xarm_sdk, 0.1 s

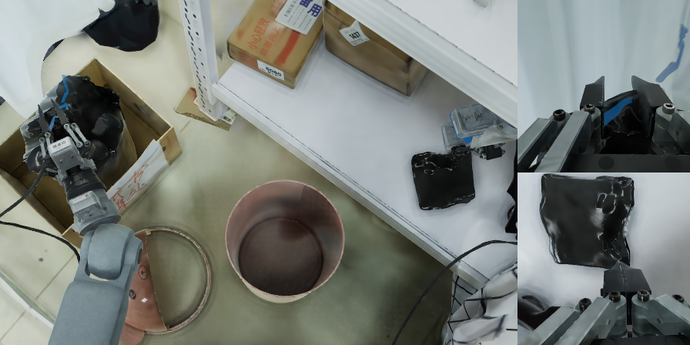R 476 -397 297, 7 1 -100, 98 18 7, 0. L 579 356 325, 91 41 0, 41 -91 0, 23. Camera 103 -4 1455, 29 -1 -96, -5 -100 0
right.set_servo_cartesian([476.1, -397.1, 297.0, 175.9, -0.1, 100.4])
right.set_gripper_position(0)
left.set_servo_cartesian([579.1, 355.6, 325.1, -15.0, -89.8, -140.6])
left.set_gripper_position(196)

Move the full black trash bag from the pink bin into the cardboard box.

right.set_servo_cartesian([473.9, -396.9, 280.3, 176.0, -0.1, 100.4])
left.set_servo_cartesian([578.9, 355.8, 325.2, -21.5, -89.8, -134.1])
left.set_gripper_position(390)
